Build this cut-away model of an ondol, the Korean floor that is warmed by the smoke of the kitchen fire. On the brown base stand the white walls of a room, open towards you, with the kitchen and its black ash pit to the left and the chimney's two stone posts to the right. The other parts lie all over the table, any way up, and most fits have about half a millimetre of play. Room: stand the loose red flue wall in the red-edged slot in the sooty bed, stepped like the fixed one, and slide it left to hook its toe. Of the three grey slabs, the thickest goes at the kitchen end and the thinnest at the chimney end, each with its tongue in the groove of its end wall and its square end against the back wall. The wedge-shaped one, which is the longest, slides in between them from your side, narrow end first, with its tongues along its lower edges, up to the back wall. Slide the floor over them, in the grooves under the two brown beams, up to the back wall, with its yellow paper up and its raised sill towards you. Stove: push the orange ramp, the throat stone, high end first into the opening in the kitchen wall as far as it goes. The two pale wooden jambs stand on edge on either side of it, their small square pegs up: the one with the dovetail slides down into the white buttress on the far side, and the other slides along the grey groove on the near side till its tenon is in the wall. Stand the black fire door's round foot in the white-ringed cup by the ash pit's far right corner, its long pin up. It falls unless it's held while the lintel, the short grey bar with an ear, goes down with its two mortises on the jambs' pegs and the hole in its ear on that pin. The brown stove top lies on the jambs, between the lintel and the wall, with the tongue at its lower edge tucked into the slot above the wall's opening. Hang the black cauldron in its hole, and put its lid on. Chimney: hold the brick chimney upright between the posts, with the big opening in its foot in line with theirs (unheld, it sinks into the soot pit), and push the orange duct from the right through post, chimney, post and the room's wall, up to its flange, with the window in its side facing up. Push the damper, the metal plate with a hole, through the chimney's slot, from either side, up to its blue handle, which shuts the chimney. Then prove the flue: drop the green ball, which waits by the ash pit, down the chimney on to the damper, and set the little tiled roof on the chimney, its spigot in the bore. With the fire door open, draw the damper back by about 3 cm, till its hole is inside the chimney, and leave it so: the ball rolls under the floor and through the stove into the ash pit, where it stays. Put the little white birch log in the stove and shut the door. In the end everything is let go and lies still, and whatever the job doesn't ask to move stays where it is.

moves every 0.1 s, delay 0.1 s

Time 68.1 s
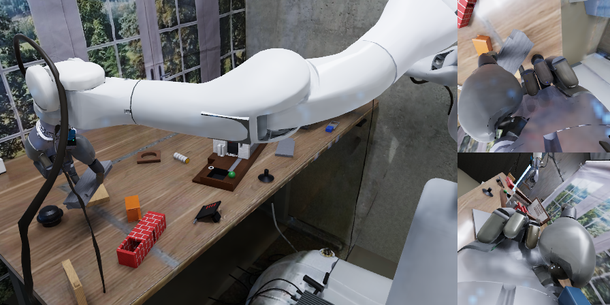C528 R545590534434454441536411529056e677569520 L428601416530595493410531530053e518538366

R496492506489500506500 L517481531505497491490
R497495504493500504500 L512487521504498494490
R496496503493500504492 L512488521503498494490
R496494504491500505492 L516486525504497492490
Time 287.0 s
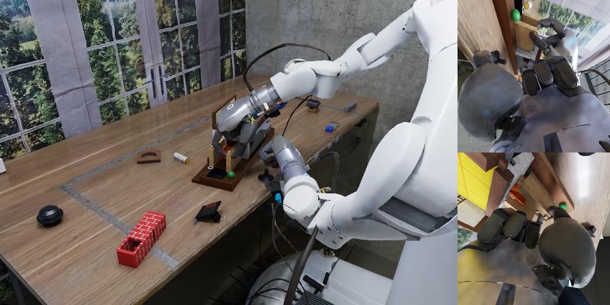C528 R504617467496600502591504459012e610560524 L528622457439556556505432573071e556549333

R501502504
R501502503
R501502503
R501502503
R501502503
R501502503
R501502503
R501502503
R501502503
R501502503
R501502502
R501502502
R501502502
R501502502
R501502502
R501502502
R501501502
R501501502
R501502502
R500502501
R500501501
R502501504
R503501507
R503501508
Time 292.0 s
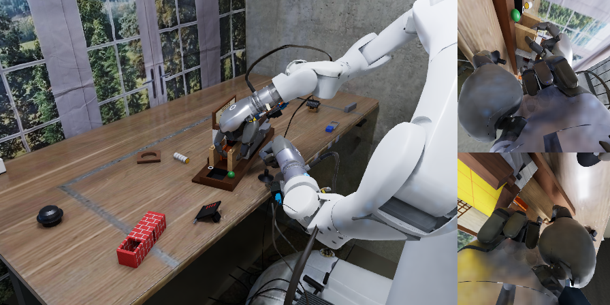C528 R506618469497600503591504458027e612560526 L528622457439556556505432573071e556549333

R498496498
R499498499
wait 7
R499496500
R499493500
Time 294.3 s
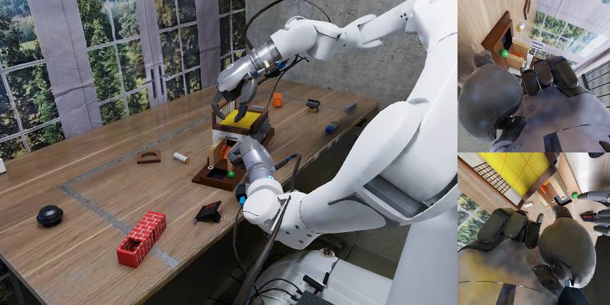C528 R503590480496600502591505459027e611547537 L507619450439556556504432573071e551544333

R500480525 L480496494
R498474533501500500500 L474495492500499500500e501500500
R498480523 L481495495e504503499
R500482523500499501500 L478495493501498498500
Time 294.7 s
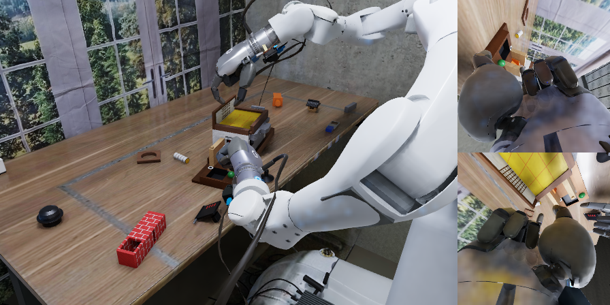C528 R503583489497600503592504460027e615542542 L500617448439556556504432573071e550543333

R503483527 L473495491501497496500
R501478536 L466493490501496496500
R500483525 L475493494501497498500e502504501
R502484525500500500500 L475493494501497498500e504506501
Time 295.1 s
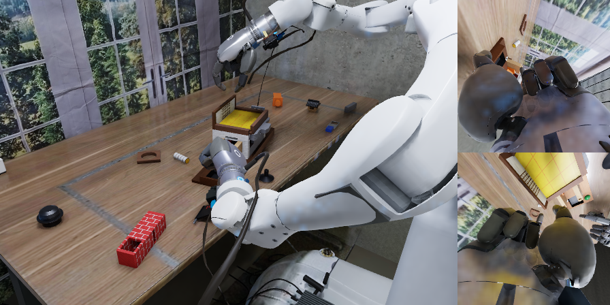C528 R504576499497600502592504461027e620538546 L490616445440559554497431572071e549544334

R506485528 L470493491502495496500
R505481538501500501500 L463492490502495495500
R502486527 L474493494501497497500
R505488527 L473492495502496497500
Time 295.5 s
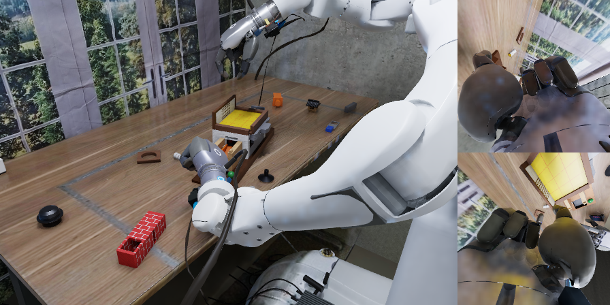C528 R507570509497600502593503463027e626534550 L479614441442562552489430570071e549546335

R509488529500499499500 L469492494502495495500e499508506
R509486538 L462490493502494494500e498510507
R505489528 L471490495502495496500
R508491527 L470490496503494496500
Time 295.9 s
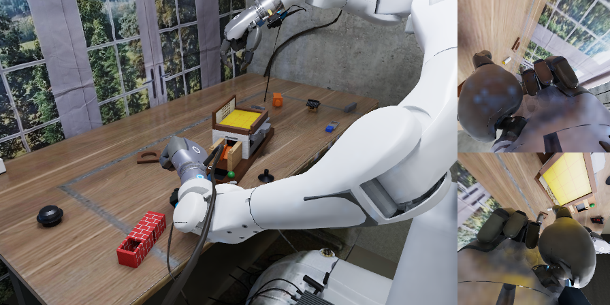C528 R510566520498600502593503464027e633530553 L468612439443565550478429568071e547548337

R513492529499499500500 L468492496503494493500
R515492538 L463491495503493493500
R511495529 L473492497502495496500
R513497526 L476493499502495495505
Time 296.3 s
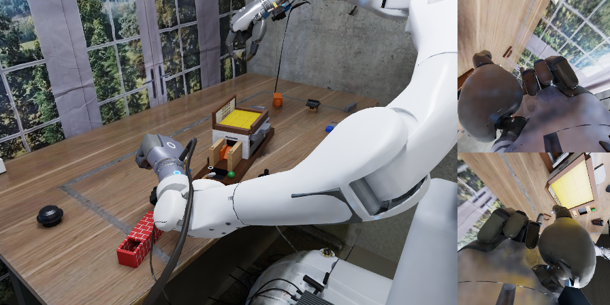C528 R515563530498600501594503465027e641526554 L457609437445568548467429563071e545549340

R518499527500499499500 L473494500502493492505
R521499535 L468492500503492491500
R514499526 L478493501503495494500e495508510
R516501524500500499500 L480494503502495495500e496508510
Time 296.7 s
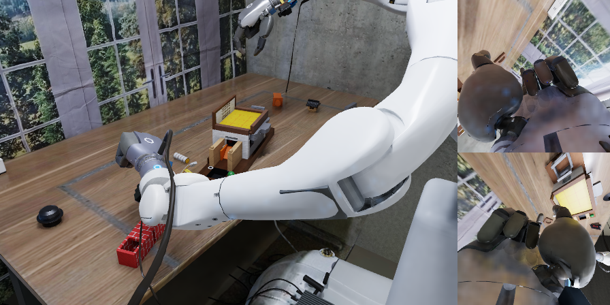C528 R522561540498600502594502466027e648522555 L447607437449573546454432557075e542551344

R521503524 L477493503503493493500
R525504533 L473489504504493492500
R518504523 L481491503503495495500
R520507520499500499500e516501497 L484493505502495495500
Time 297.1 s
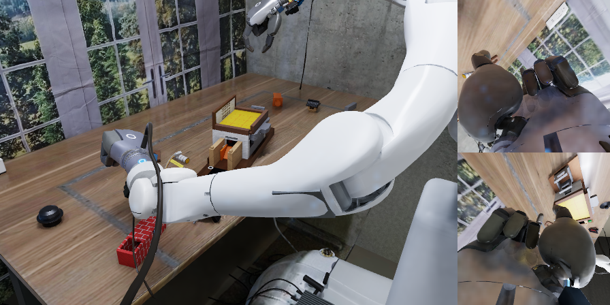C528 R529562549499600502594502467027e656520554 L439605438453576544443435550075e540553347

R525508520e519501496 L484496507503493492500
R529511528 L481492509504493491500
R520508520 L486493506502495495500
R522510517500500499500 L487493507502495495505
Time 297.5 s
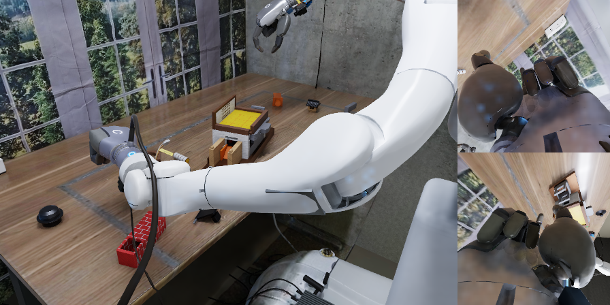C528 R538564557499600501595501468027e663518553 L434604440458580543432441543075e539555351

R527512516 L488495510503494493505
R533515522500500498500 L487493514504493492500
R523512515e513498495 L490493510503495495500
R523513513e513498494 L493493512503495495500
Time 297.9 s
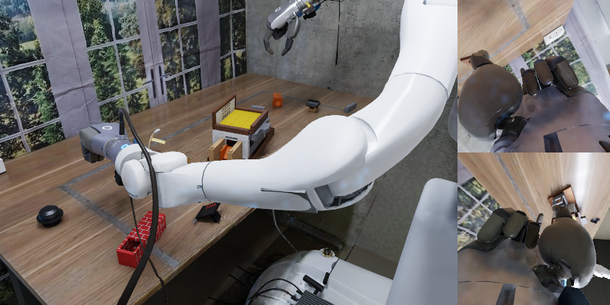C528 R548568563499600501595501470027e670515551 L429604444463583542423447535079e538557354

R528516513 L492495514503493492500
R534520517499500499500 L493494517504493492500
R525516511 L495493513503496495500
R525518510 L497495514503496495500
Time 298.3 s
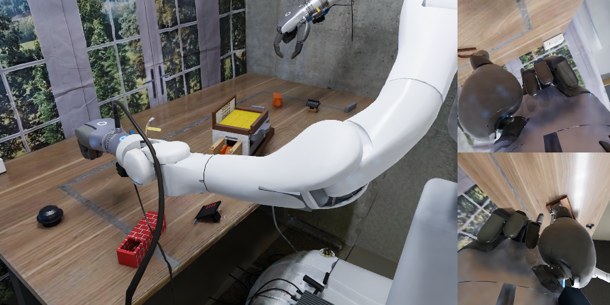C528 R558573567499600500596501471027e676516548 L427604449468585542415455526079e538560357

R529518510 L497497516503493493500
R535522512500500498500 L499497521504493491500
R526518508e511521492 L499495516503496494500
R525517507e511534491 L500495517503495495505
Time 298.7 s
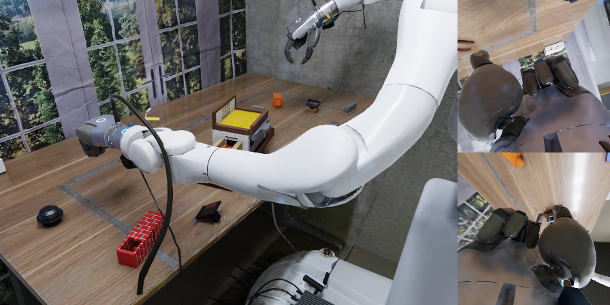C528 R569579571501600501596500472027e681521544 L426604454473586542409463517079e539563361

R527516507 L502499520503493492505
R532517510 L506500526504494491500
R523513507e508528489 L504498519503496495500
R511507503e501523494 L507500524504495493500
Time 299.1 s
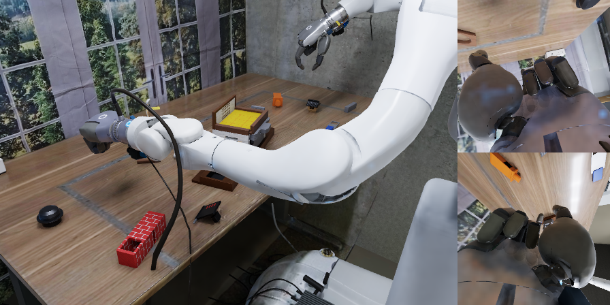C528 R579585573501600501596499472027e684531541 L427604461478587543404472508083e539566366

L511505531504492489500
R498497502 L512503530504494491500
L513502530504494492500
Re497512498 L513506529503492491500
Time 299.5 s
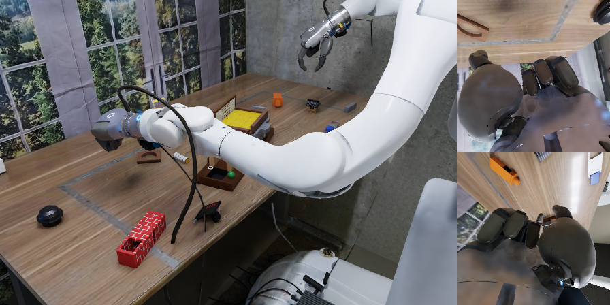C528 R579585573500600500596500471027e684536540 L431607470485588545401485495083e540570375

Re496514498 L517507534503494491500
L517510533503496493500
L516512530503496495500
L515514526502496495500
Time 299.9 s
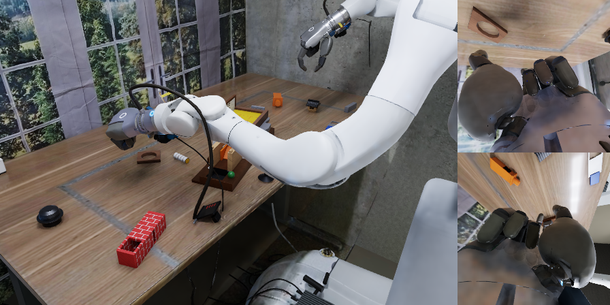C528 R579585574500600500596500471027e683538539 L437612482491587548401496487083e542573384

L513512521501497496500
L508510515
Re498507498 L505511510
Re498508498 L503512507
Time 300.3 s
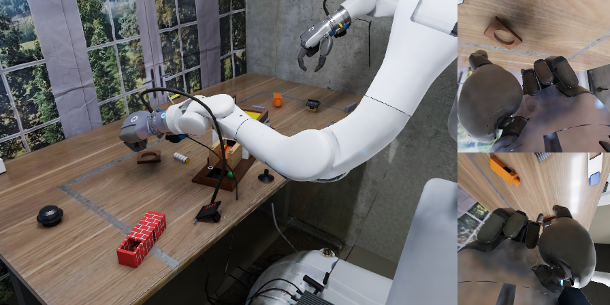C528 R579585574501600500596499471027e683539539 L441617488492587548401500484083e544575390

L503509506
L503507505
L502506505
L502506505
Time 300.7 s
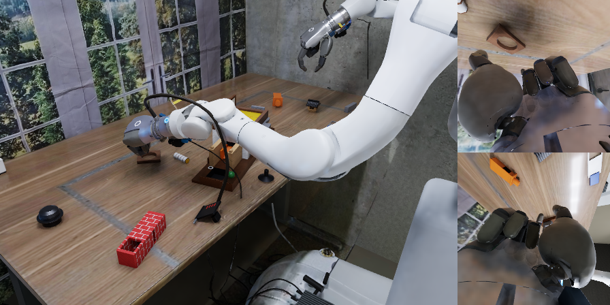C528 R579585573500600500596500471027e683540539 L442620490492587548401500484083e545576392

L502505505
L502505505
L501503503
hold
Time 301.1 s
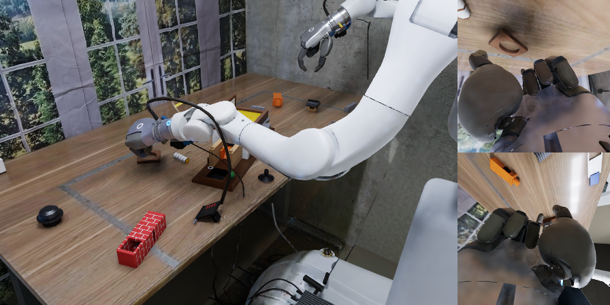C528 R579585573500600500596500471027e683540539 L443622491493587548401500484083e545576393

hold
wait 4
L499512501
L498523502501499502500
L499527503
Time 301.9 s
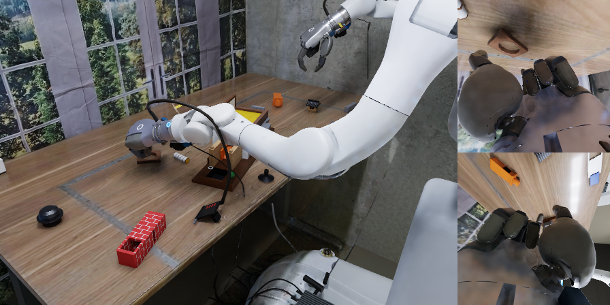C528 R579585573500600500596500471027e683540539 L442625492490587549401498484083e545576395

L501524505
L499516506
L499511507
L500506505500500500469
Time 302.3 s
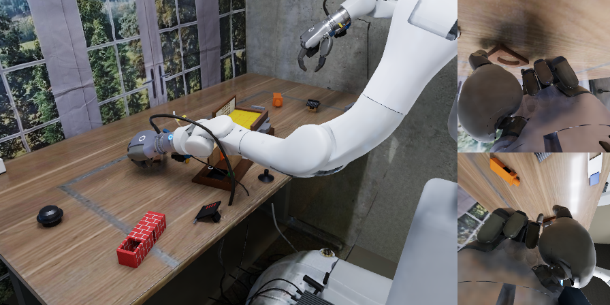C528 R579585573500600500596500471027e683540539 L442633494490587549401498483083e545576398

L500502502500500500469
L500500500500500500489
L500500500500500500489
L500500500500500500489
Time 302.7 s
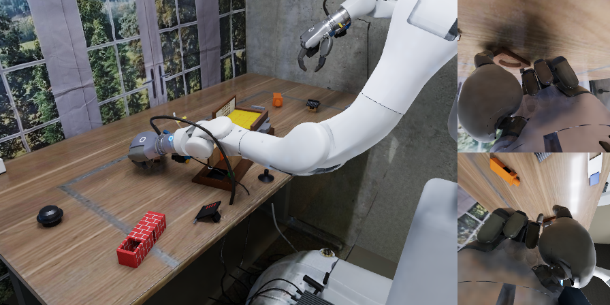C528 R579585573500600500596500471027e683540539 L442633494490587549401498483068e545575399

L500497500
L500494499
L500487498
L500483496
L500475495
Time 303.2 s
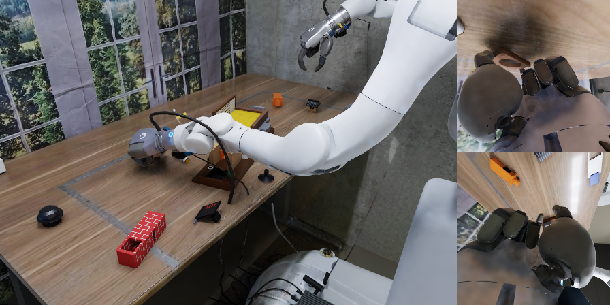C528 R579585573500600500596500471027e683540539 L442629495490587549401498484068e545575398

L500468494
L499478496
L499491497
L500501497
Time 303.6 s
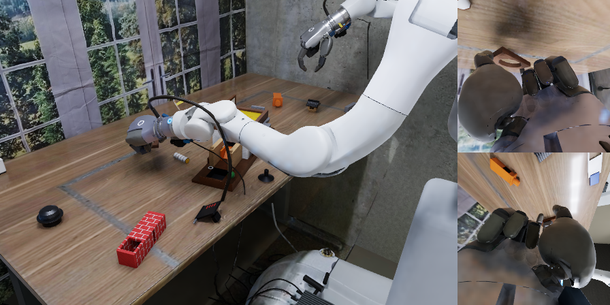C528 R579585573500600500596500471027e683540539 L442621494490587549401498484068e545576395

L499501497
L499501497
L499501497
L499501497
L500501498
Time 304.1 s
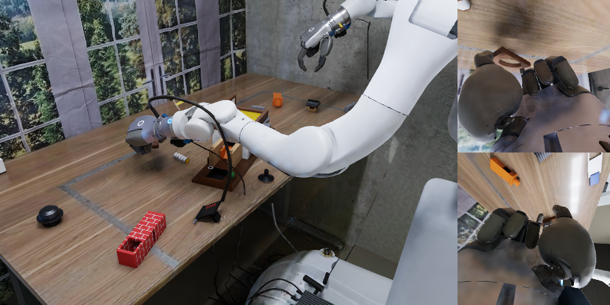C528 R579585573500600500596500471027e683540539 L442621493490587549401498484068e545576395

hold
hold
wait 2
R492500488499500501500 L507487497500501500490
R483501475 L514475495500503500490
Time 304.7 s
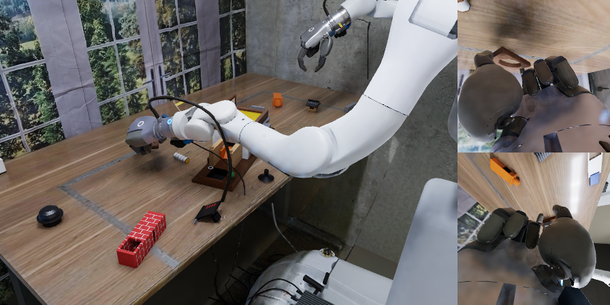C528 R578585572499600500596501471027e683541539 L443620493491587549401499484068e545576393

R480503469498499501500 L515468495499504501490
R480504468497499501500 L522475492498506500490
R479504468496500501500 L529480490498509500490
R479503468496499501500 L531485489498510501490
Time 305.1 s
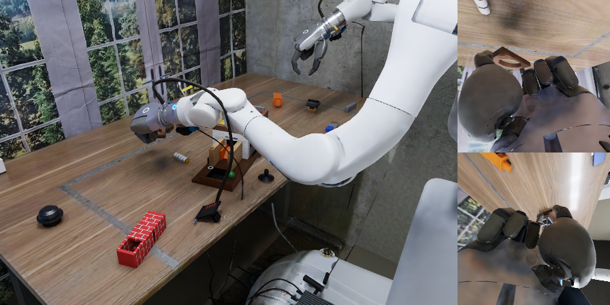C528 R570586560498600497596501471027e682544537 L452609490495588547400499493068e546576384

R479503469496499501510 L532488488497509501490
R478502469496499502510 L534490488497509500490
R478502468496499502505 L534491488498509500490
R478502468496499502509 L533492487498510500490
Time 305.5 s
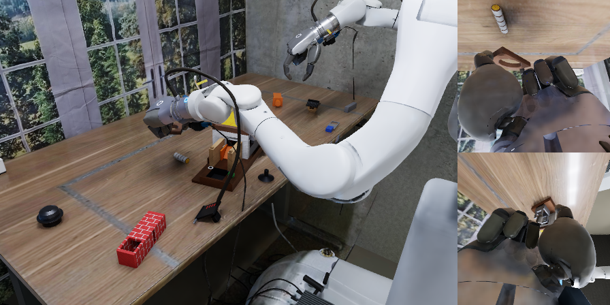C528 R561587549496600491596501472036e680547537 L465604485501589545400498506068e549575372

R478502468496499502509 L535494487497510500490
R478502469496499502505 L534494487497509501490
R478502469496500502510 L535495489497509500490
R478501468496500502509 L536497488497510500490
